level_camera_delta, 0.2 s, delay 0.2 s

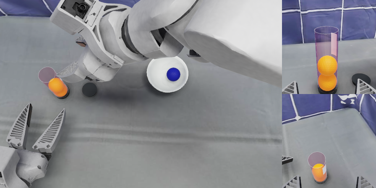R -140 486 238, -57 79 23, 38 0 92, 73. L -238 635 165, 14 37 92, 99 0 -15, 77. Camera 710, 0 95 32, 100 0 0

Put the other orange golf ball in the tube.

done
